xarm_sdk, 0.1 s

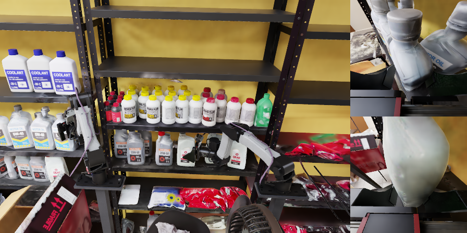R 419 11 73, 30 95 -6, 95 -30 -2, 60. L 357 717 244, 52 85 -10, 86 -52 -1, 78. Camera -806 45 986, 88 3 -47, 4 -100 2
right.set_servo_cartesian([419.5, 10.9, 73.2, -160.0, -86.3, 52.5])
right.set_gripper_position(590)
left.set_servo_cartesian([356.8, 716.8, 244.0, -175.4, -84.5, 54.2])
left.set_gripper_position(760)

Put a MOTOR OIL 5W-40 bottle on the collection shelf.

right.set_servo_cartesian([420.2, 11.1, 75.2, -162.1, -87.0, 55.0])
right.set_gripper_position(200)
left.set_servo_cartesian([357.5, 714.3, 244.2, -175.4, -84.5, 51.0])
left.set_gripper_position(375)
